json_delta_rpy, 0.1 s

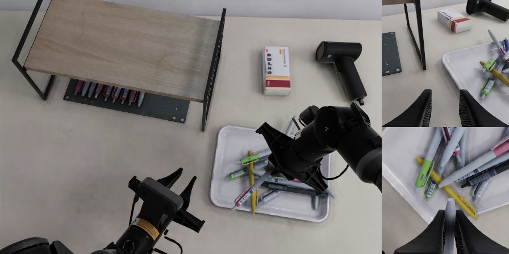R 303 -156 116, 0 28 -96, -67 -72 -20, 9. L 275 22 98, 81 -47 -36, -50 -86 1, 26. Camera 81 0 877, 37 2 -93, 5 -100 0

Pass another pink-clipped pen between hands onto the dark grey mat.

{"right": {"position": {"x": 0.5, "y": -1.0, "z": -0.3}, "grip": 0.00}, "left": {"position": {"x": -18.7, "y": -16.9, "z": 5.2}, "rotation": {"roll": 0.2, "pitch": -0.1, "yaw": -2.7}, "grip": 0.27}}
